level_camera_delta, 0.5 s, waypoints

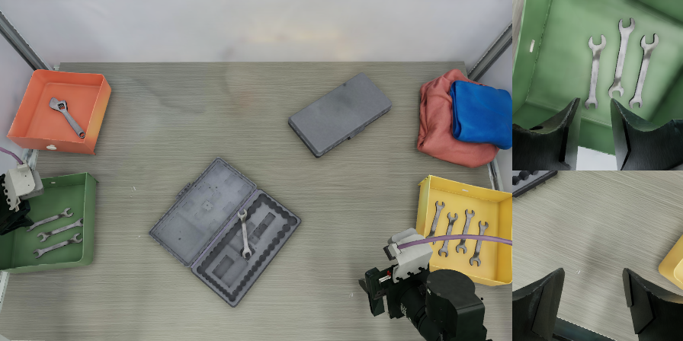R 230 726 76, -28 67 69, 93 0 38, 61. L -490 782 209, 43 87 23, 47 0 -89, 31. Camera 863, 0 93 37, 100 0 0

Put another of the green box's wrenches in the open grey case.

R500500500500500500501 L494529502507506500499
